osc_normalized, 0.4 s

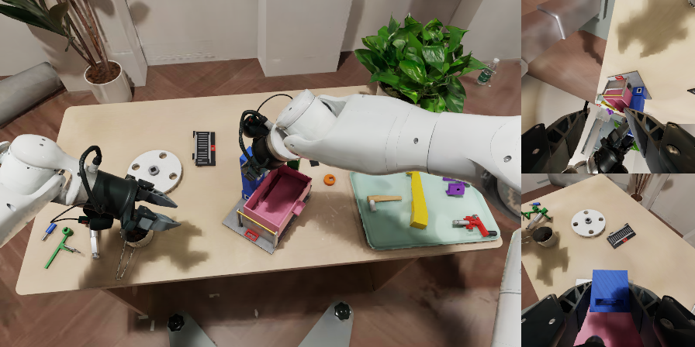R 518 12 170, 30 41 -86, 82 -57 1, 40. L 387 177 202, -3 -77 -63, 89 27 -37, 53. Camera 83 16 816, 53 -2 -85, -5 -100 0

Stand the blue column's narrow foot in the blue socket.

[0.003, 0.003, -0.024, 0.000, 0.000, 0.000, 1.00, 0.000, 0.000, 0.000, 0.000, 0.000, 0.000, -0.31]
